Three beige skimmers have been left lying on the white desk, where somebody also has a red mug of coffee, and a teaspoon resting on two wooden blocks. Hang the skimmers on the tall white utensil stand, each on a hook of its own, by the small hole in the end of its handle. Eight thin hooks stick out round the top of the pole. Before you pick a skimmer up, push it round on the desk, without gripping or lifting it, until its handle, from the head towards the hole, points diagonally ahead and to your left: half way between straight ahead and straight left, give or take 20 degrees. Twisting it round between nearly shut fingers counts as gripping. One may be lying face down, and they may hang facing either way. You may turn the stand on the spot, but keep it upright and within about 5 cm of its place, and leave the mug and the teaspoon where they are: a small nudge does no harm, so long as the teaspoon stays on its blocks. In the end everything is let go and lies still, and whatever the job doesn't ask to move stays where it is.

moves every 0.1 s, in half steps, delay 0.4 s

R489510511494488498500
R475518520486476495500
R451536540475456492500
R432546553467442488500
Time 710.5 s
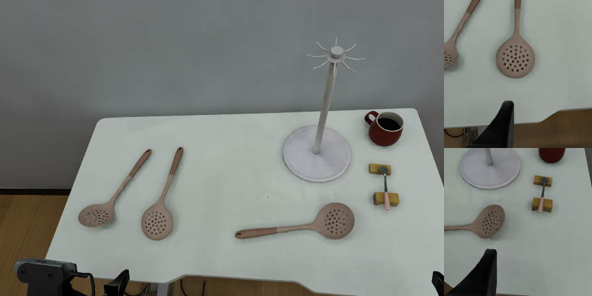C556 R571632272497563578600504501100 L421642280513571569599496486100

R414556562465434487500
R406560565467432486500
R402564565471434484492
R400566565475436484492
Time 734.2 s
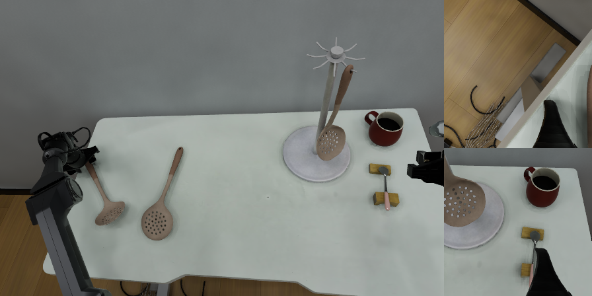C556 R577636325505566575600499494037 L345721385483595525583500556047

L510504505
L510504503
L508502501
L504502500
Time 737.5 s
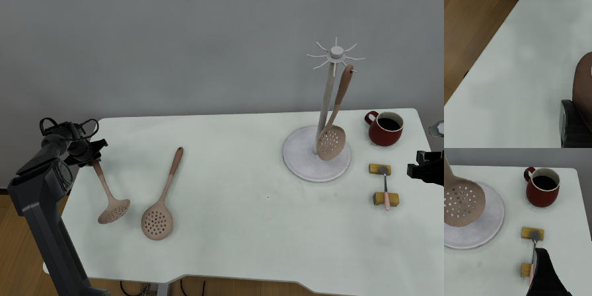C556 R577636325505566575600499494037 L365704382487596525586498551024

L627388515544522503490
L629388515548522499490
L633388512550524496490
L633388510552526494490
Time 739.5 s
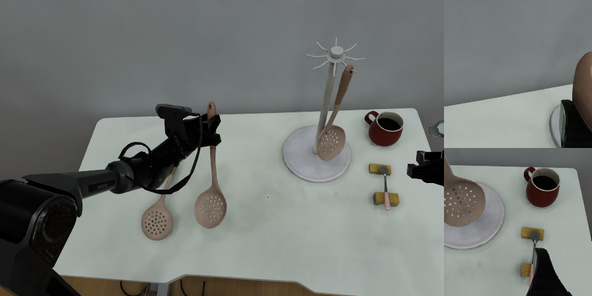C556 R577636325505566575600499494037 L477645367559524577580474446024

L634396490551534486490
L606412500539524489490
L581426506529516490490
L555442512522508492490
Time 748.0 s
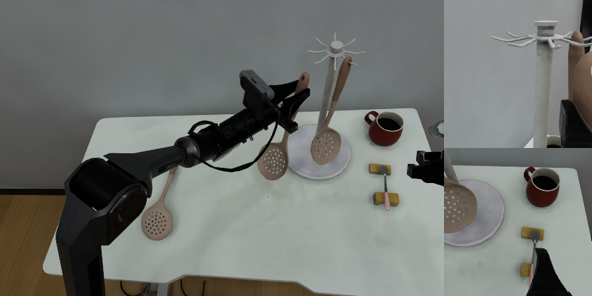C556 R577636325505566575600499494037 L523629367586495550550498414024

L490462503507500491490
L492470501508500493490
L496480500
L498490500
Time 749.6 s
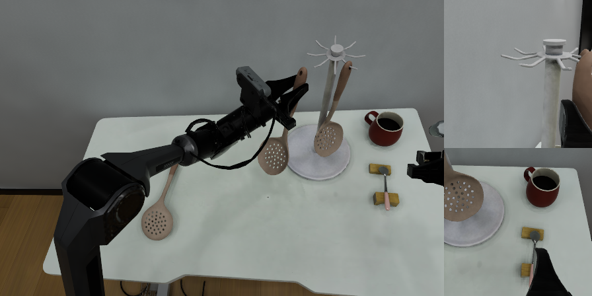C556 R577636325505566575600499494037 L522624367586490550550500413024

hold
hold
hold
hold
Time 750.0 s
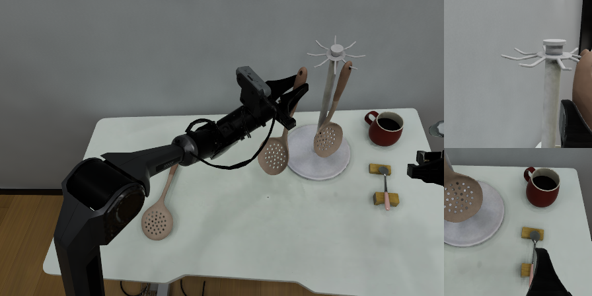C556 R577636325505566575600499494037 L522624367586490550550500413024

L504502504498496500490
L511504507498492502490
L515504511498492502490
L521508511
L523512510
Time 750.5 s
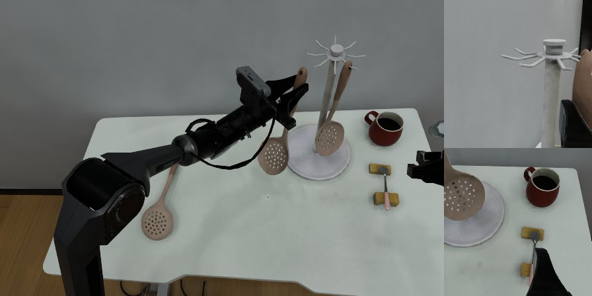C556 R577636325505566575600499494037 L522624368586490550550500414024

L525518508
L520516503
L514516499
L510512495
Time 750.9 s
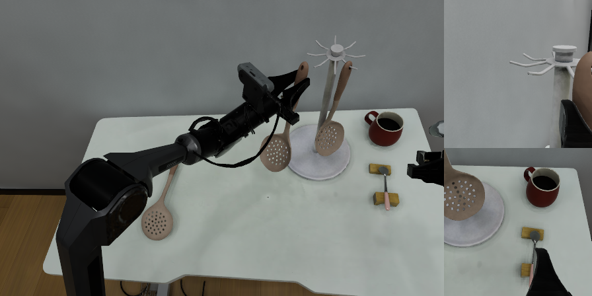C556 R577636325505566575600499494037 L524622370584489553554500416024

L508512495
L508512495
L508512495
L508510495
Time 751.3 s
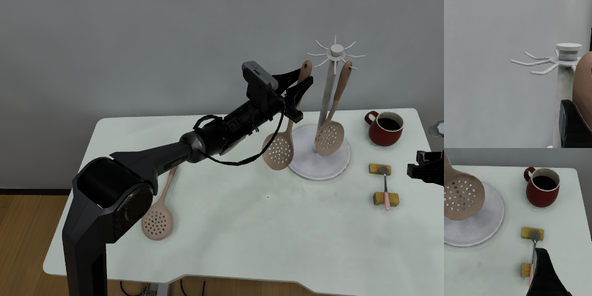C556 R577636325505566575600499494037 L525623371584490554554500416024

L506508498
L502504498
hold
hold
hold
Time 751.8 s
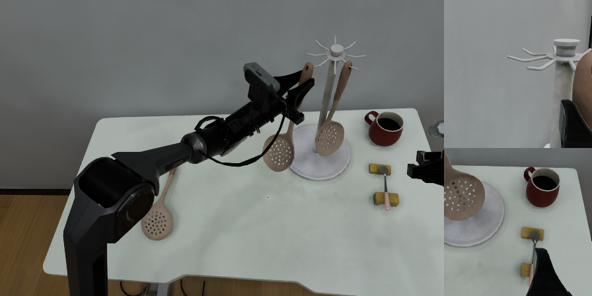C556 R577636325505566575600499494037 L526625371584491553553500415024

L502500502
L504502504
L508502505
L510502505
L513504507
L513504507
L508502505
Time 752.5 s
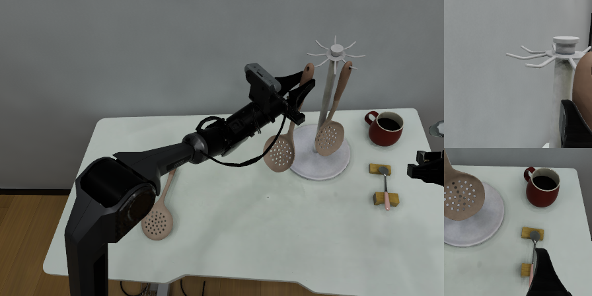C556 R577636325505566575600499494037 L526625371584491553553500415024

L506500504
hold
hold
hold
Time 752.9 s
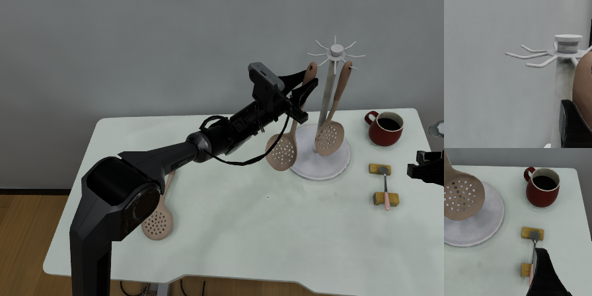C556 R577636325505566575600499494037 L528626372584491553553500415024

hold
L506504504
L513506507
L515506509
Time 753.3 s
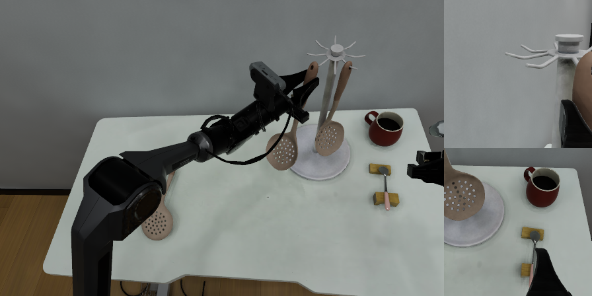C556 R577636325505566575600499494037 L529626372584491553553500416024

L515506509
L508504505
L504502504
hold
hold
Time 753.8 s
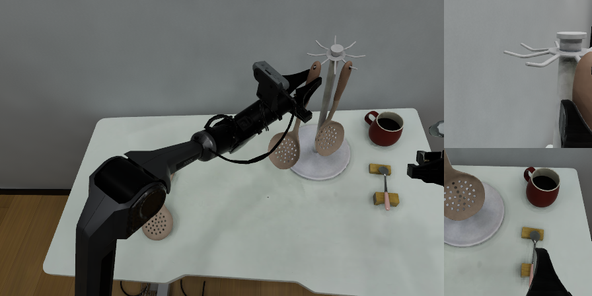C556 R577636325505566575600499494037 L531627373584491553553500415024

hold
hold
L504498502505500490490
L506500504511500481490
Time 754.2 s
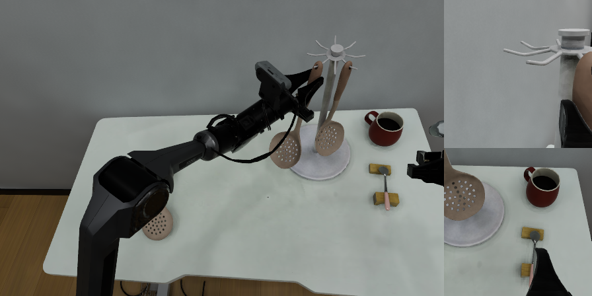C556 R577636325505566575600499494037 L531627374584491553553500415024

L506498502514500477490
L506498502516500477490
L502498502513500485515
L500498500508500493515
L498498500504500498513
hold
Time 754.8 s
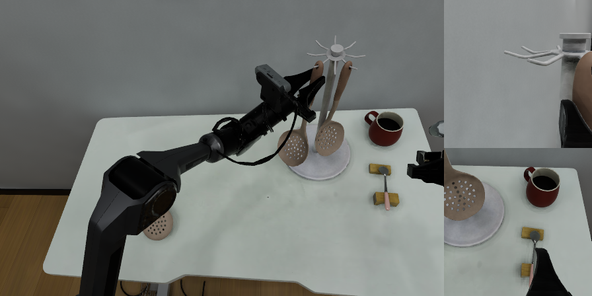C556 R577636325505566575600499494037 L533627375583480553554498416024

hold
L498506498
L498506500
L498508500
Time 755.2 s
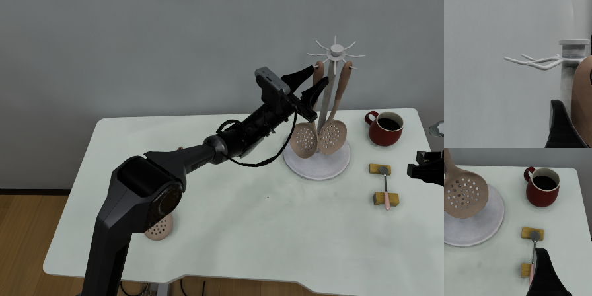C556 R577636325505566575600499494037 L533626375582475552553499415038

L500508500
L498508500
L498506500
L498506500
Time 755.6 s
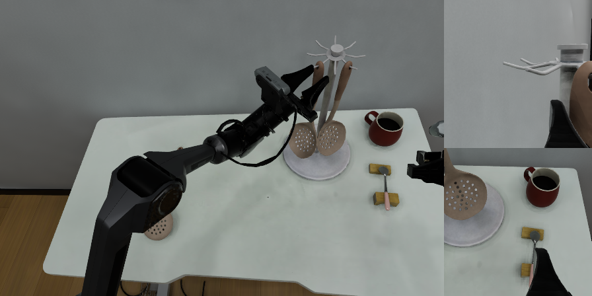C556 R577636325505566575600499494037 L533626375582474552553499415038

hold
hold
hold
L481500489
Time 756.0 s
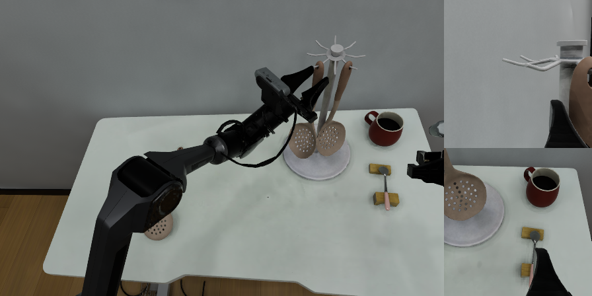C556 R577636325505566575600499494037 L533627375582475552553499415038

L464500479
L442498470498498502500
L428490469496496500500
L403510483478484508500
L386534498461476515500
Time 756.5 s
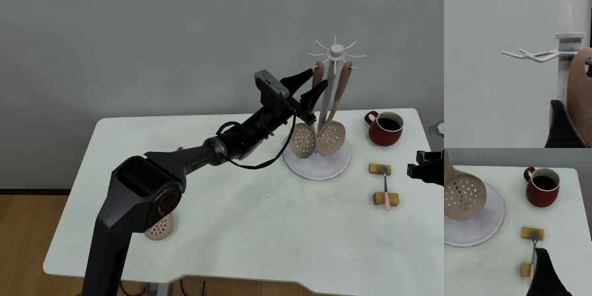C556 R577636325505566575600499494037 L531630373582477552553499415038

L375560517448466524510
L374578529440460528510
L374590535438458531511
L374594535438458533507
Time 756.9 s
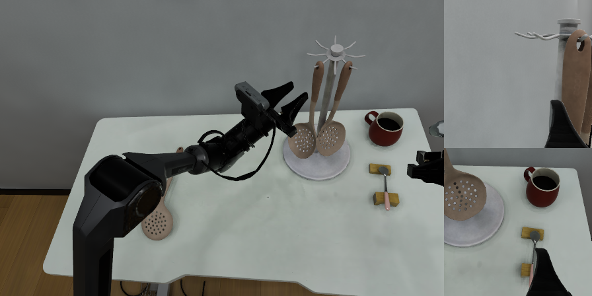C556 R577636325505566575600499494037 L517633369580486559559493419038

L376596533438460533510
L374596531440460534507
L376594529442464536509
L376588529444468536506
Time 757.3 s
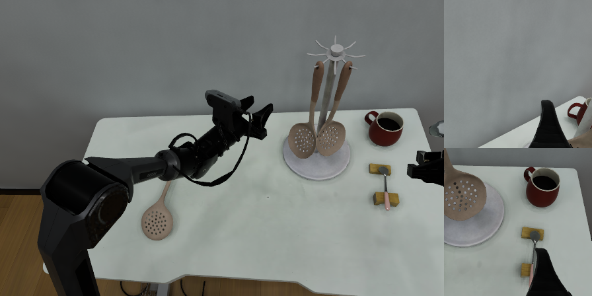C556 R577636325505566575600499494037 L496647374564521574577482439054

L378586529447474538509
L375596525445478538507
L375604521443482538509
L377604517442486536507
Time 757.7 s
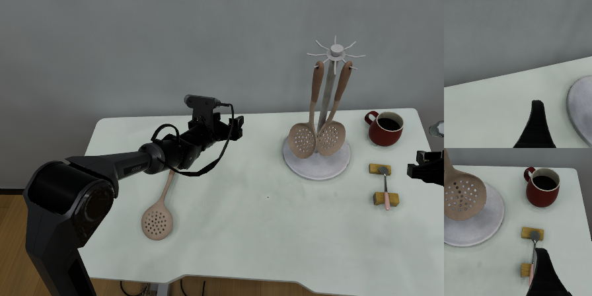C556 R577636325505566575600499494037 L475663379540556573591483463065

L379602513444488532500
L378600511446490530500
L382604509448494524500
L384606506449496522500
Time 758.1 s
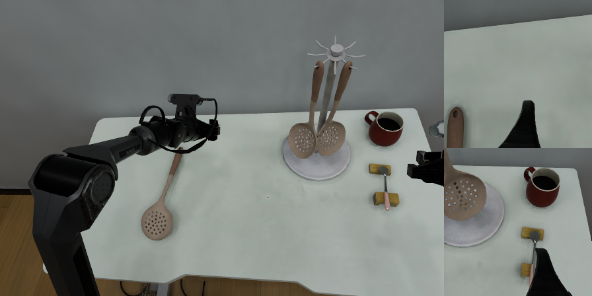C556 R577636325505566575600499494037 L455679383518581555597493478077

L402602501457500515500
L420598498463500511500
L450574496474500506500
L469554494482500503500
